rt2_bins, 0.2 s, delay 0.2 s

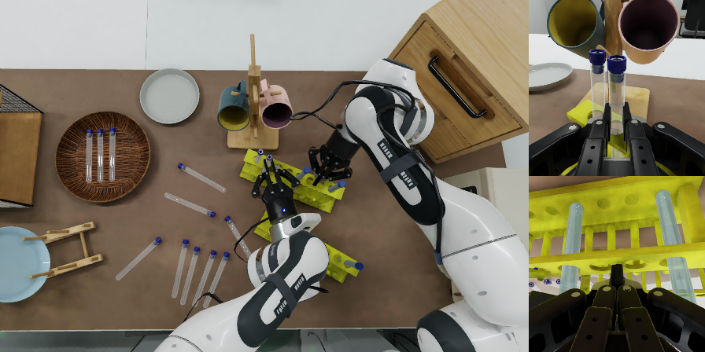R 578 -127 104, -57 37 -73, -54 -84 0, 0. L 627 3 111, 95 22 -23, 22 -97 -1, 15. Camera 464 36 897, 16 -3 -99, -1 -100 2

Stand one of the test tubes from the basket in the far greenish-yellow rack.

0 128 128 128 128 128 128 255 123 127 132 128 128 128 169
